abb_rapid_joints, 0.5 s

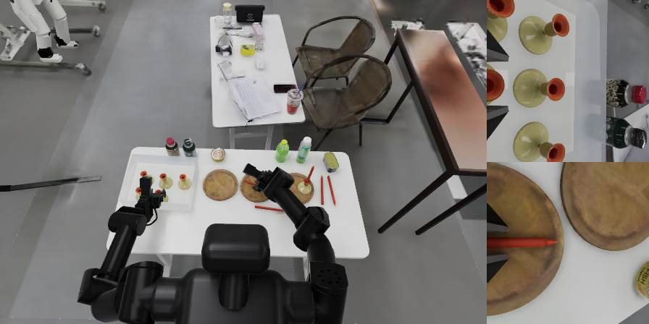R joints -51 -10 61 -44 -4 34 35, 607 -86 32, 35 30 -89, 88 -42 21, 23. L joints -1 39 -7 -95 45 38 11, 522 387 84, 77 0 -64, 0 -100 -1, 47. Camera -109 -12 1338, 55 0 -84, 3 -100 2
T_ROB_R: MoveAbsJ [-51.4,-10.3,60.9,-44.2,-4.0,33.9,35.5], vmax, fine, tool0;
T_ROB_R: g_MoveTo 23.1;
T_ROB_L: MoveAbsJ [-1.2,39.0,-7.0,-94.9,44.5,38.4,10.7], vmax, fine, tool0;
T_ROB_L: g_MoveTo 47.5;

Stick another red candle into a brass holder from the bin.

T_ROB_R: MoveAbsJ [-51.7,-9.7,61.2,-43.0,-3.8,33.5,35.4], vmax, fine, tool0;
T_ROB_R: g_MoveTo 0.0;
T_ROB_L: MoveAbsJ [-1.3,38.8,-7.2,-94.5,44.5,38.2,10.6], vmax, fine, tool0;
T_ROB_L: g_MoveTo 19.6;
